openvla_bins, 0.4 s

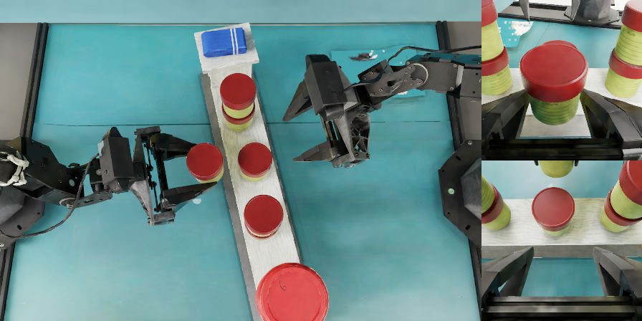R 88 -39 663, -66 35 67, -22 -94 27, 64. L -60 12 682, 96 -14 24, 21 93 -29, 51. Camera 797, -1 -29 -96

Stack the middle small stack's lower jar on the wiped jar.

124 136 136 128 128 128 255 128 128 128 128 128 128 138
